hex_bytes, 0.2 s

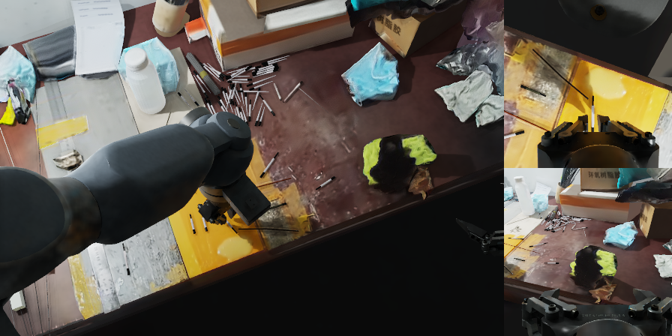R 371 804 293, -50 59 64, 80 2 60, 103. L -47 926 304, 0 100 0, -76 0 -65, 15. Camera 944, 0 92 40, 100 0 0

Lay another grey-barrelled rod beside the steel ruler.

8008008008008008000008008068467FF7FC7FFD7F
